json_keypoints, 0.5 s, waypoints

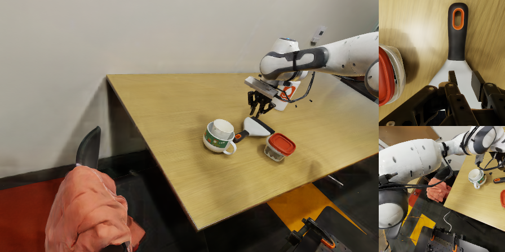R 627 -379 130, -7 -2 -100, 100 0 -7, 24. Camera 278 624 683, 45 -68 -58, -67 -68 28
{"arm": {"points": [635.7, -376.7, 249.6, 605.3, -379.2, 131.4, 649.6, -379.3, 128.4]}}

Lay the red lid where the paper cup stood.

{"arm": {"points": [505.6, -388.3, 273.4, 486.4, -395.4, 153.1, 530.7, -393.5, 154.1]}}
